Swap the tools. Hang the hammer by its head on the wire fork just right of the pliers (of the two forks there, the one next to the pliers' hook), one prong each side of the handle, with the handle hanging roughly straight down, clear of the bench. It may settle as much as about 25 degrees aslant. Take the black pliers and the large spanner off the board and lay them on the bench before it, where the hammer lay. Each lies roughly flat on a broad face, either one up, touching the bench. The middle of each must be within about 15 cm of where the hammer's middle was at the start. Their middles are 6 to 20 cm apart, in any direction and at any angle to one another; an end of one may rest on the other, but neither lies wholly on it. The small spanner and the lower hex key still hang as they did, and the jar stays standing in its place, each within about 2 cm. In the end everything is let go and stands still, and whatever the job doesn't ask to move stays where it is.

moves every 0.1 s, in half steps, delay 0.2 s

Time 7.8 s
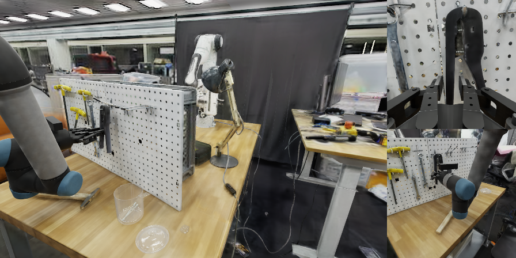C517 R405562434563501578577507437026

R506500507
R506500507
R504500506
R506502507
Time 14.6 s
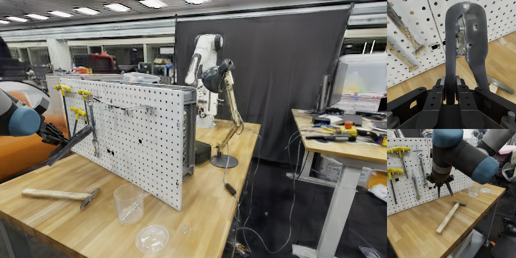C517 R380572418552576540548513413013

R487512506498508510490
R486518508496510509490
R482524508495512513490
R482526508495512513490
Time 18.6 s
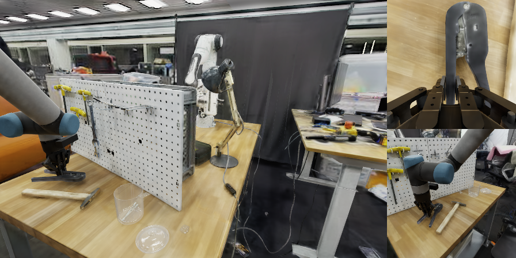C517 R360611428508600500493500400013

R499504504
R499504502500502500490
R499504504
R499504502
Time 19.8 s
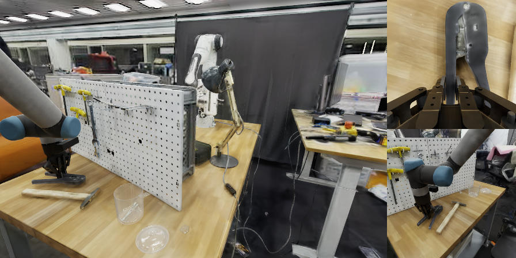C517 R360614428507600498492499400013

hold
R499498502502500501515
R499498502502500501515
R500498500500500500515
R501496498500500500507
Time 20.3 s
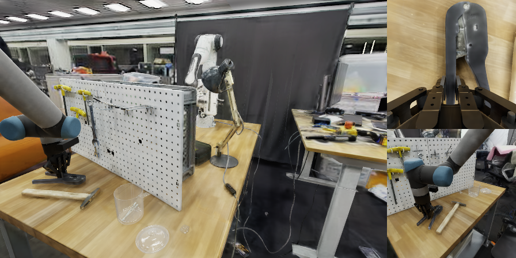C517 R360614428507600499491500400020

R501486498
R500474500
R500466500
R500464500
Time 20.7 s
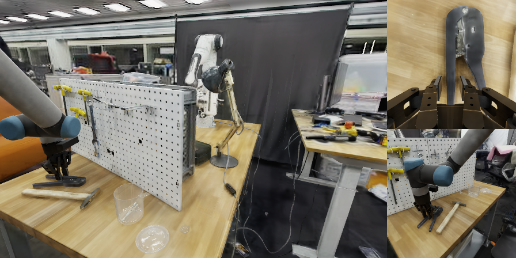C517 R360612428507600499491500400027

R500464500
R502464501
R502472501
R500484500
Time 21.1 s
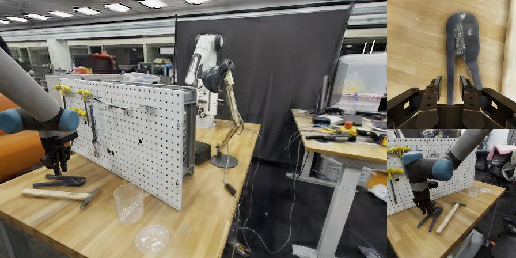C517 R360606428507600499491500400027

R499494502
R499496502
R502496501
hold
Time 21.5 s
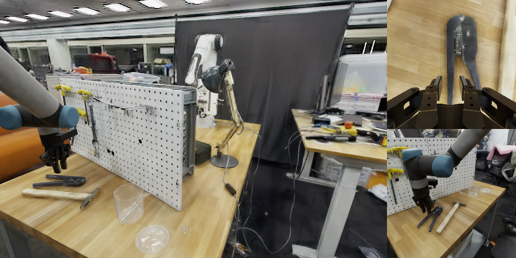C517 R360604428507600499491500400027

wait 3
R521496484
R573486448499500504500
R627476396499500508500
R651472360500500511500
R631476355503500510500
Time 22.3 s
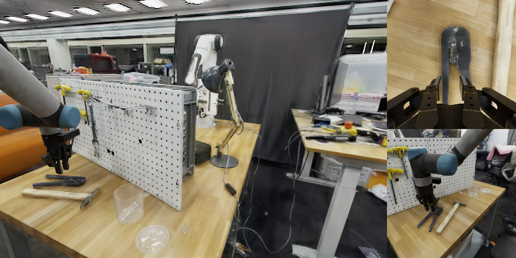C517 R371603420505600498491499400027

R588484392502500507500
R539492448
R509500486
hold
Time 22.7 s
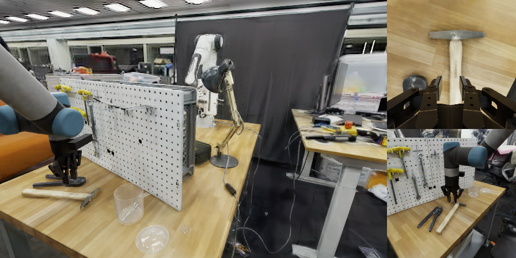C517 R389599399500600499491499400027

hold
hold
R499514497500500500516
R497524497500500500516
R498532495500500500516
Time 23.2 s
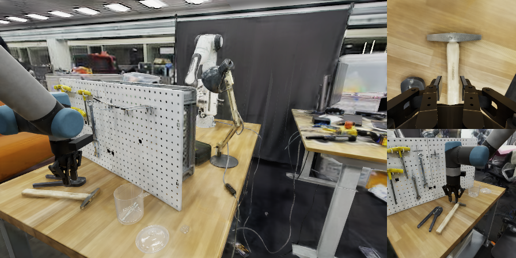C517 R389599399500600500491500400028

R498530495
R498528495
R498526495
R497522497
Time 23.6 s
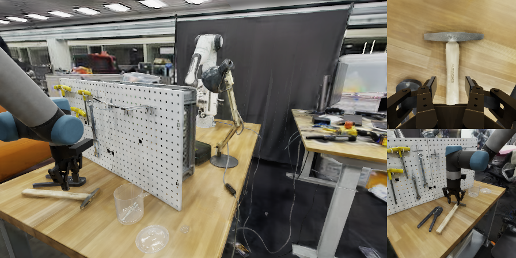C517 R389604399500600500491500400044

R499520497
R499520497
R499520497
R499518497
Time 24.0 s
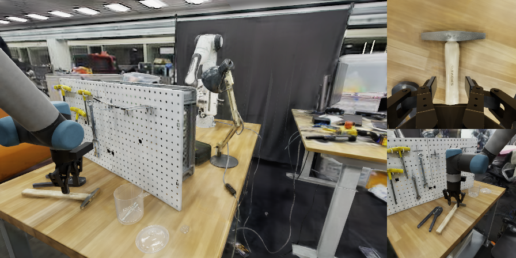C517 R389607399500600500491500400044

R499516497
R499516497
R499516497
R499514497
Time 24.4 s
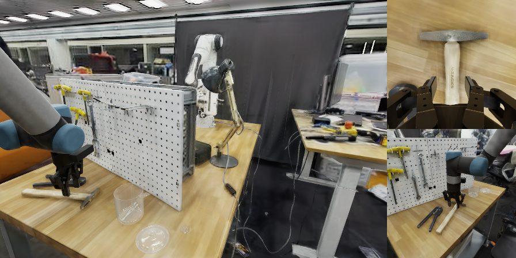C517 R389609399500600500491500400044

R497512497
R497512497
R499512497
R499512497
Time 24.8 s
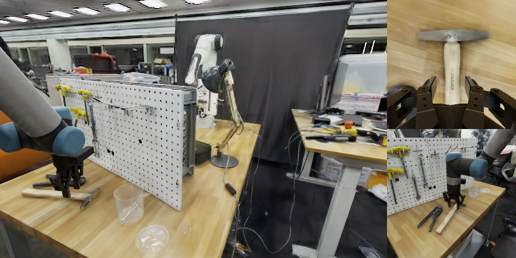C517 R389611399500600500491500400044

R499510497
R499510497
R499510497
R499510497
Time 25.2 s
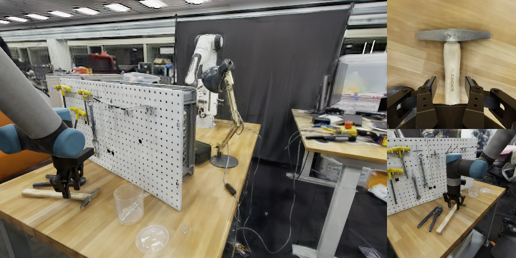C517 R389612399500600500491500400044

R500510496
R500512496
R499512497
R499512497
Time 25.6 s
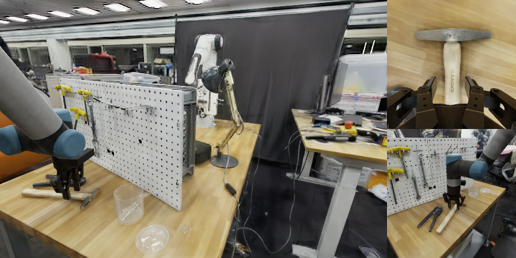C517 R389613399500600500491500400044

R499508497
R499506497
R499504497
R499504497
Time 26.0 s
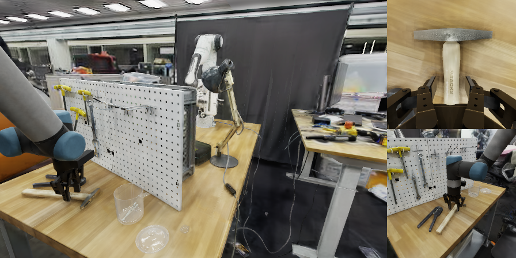C517 R389614398500600500491500400044

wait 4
R500500500500500500460
R500500500500500500460
R500500500500500500460
R500500500500500500472
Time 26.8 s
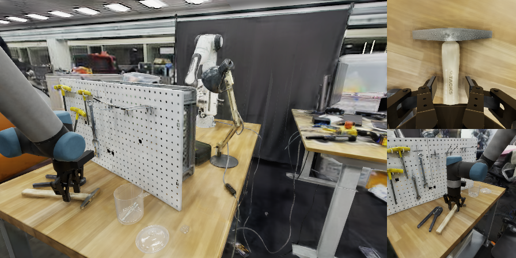C517 R389614398500600500491500400027

R500500500500500500476
R500500500500500500476
R500488500501500498476
R499476497
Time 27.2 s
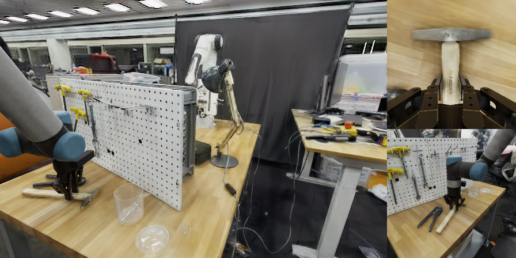C517 R389614398500600500491500400024

R499466497501498496490
R501464498
R501462498502496494490
R501466498
R501466496504494489490
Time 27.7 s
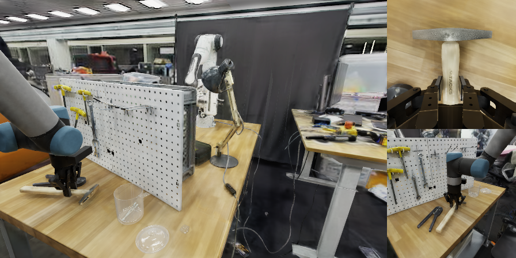C517 R388608398502600500492500400024

R502466494507492481490
R502464490509488476490
R502464490509488476490
R502464490508488478490
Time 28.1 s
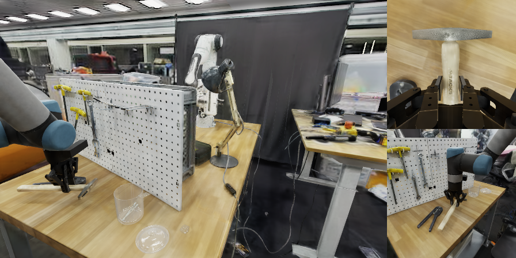C517 R388603396511599504497504400024

R502462490509488476490
R500462489509488476490
R500462489509488476490
R502464490508488478490
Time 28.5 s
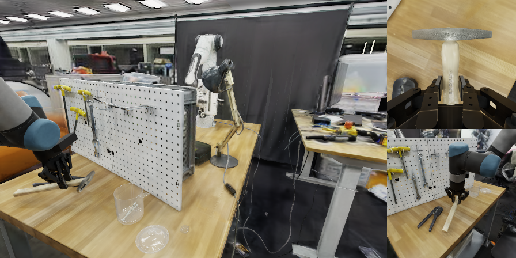C517 R389598394525596510506509401024

R502464490508488478490
R502464490509488476490
R500462489509488476490
R500474494506492485490
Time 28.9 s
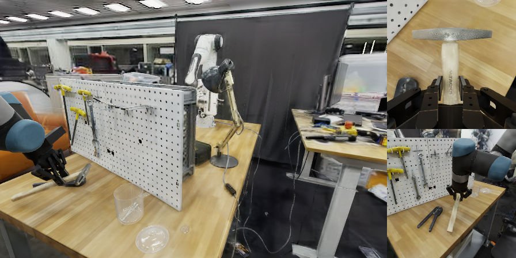C517 R389592392538591517514512402024

R501484498503498493490
R501494503
R501492503
R500494504
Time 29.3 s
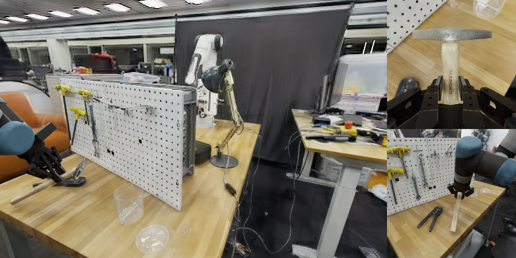C517 R388590390544588519518513402024

R500494504
R501496503
hold
hold
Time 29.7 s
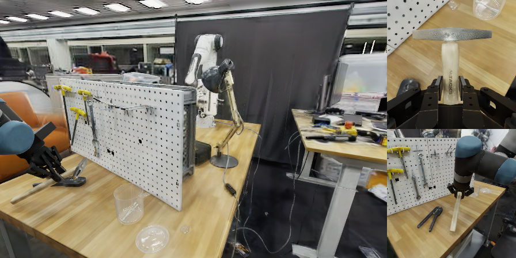C517 R389589391544588520518513403024

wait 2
R502496505500498500490
R506490513503494497490
R511478523508486490490
R518466532513480483490
R522456538515476478490
R524446539516474474490
R526436538516472468490
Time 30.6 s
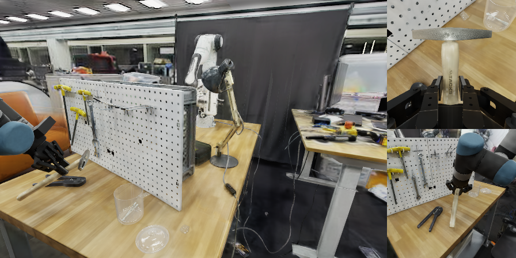C517 R391583397548582531530518406024

R529428532517472461490
R529420526518474458490
R526414516516476457490
R524412505514480456490
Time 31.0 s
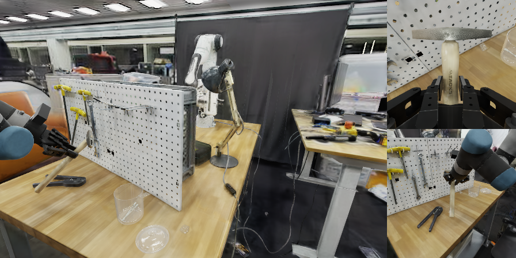C517 R397569404559564550550520416024

R523414496514484456490
R521418484514488456490
R519424477511492459490
R515434471508496462490
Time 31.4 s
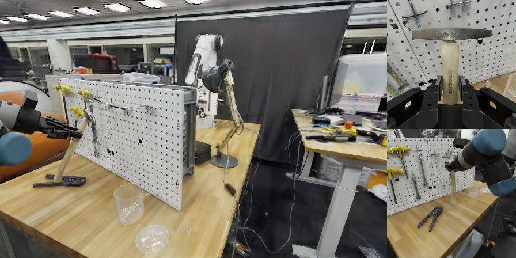C517 R402549403568538563564511424024

R513444471508500469490
R509458471505502474490
R507470477503502482490
R504486484500500487490
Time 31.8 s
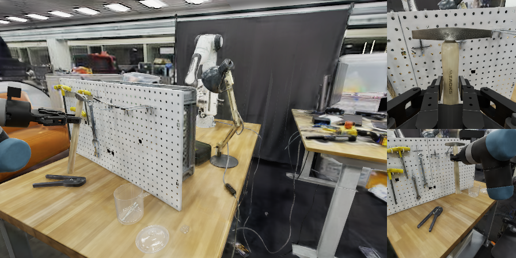C517 R404539399573521565566503425024

R501498492
R500504496
R499506497
R501506498
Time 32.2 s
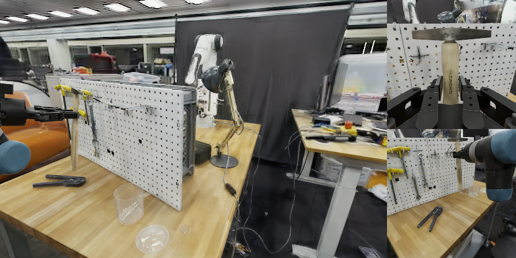C517 R404536397574517565566500425024

R501506498
R500506500
hold
hold
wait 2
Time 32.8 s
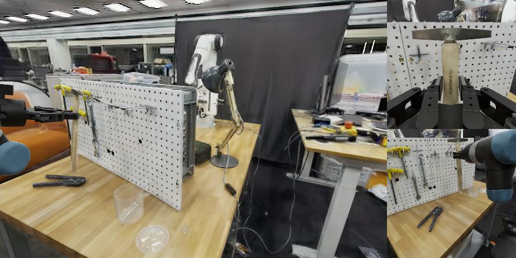C517 R404537397574517565566500425024

R508502507
R518502515
R525502520
R526502522
R526502522
R526502522
R526502522
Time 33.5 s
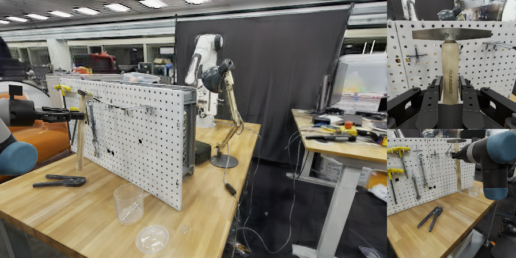C517 R409538401574517565566500425024

R526504522
R526506522
R524506522
R516504515
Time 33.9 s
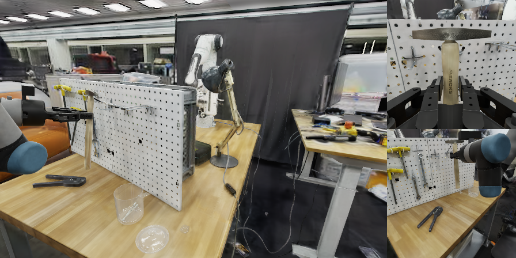C517 R413539404574517565566500425024

R514504514
R514506514
R516506515
R515506512
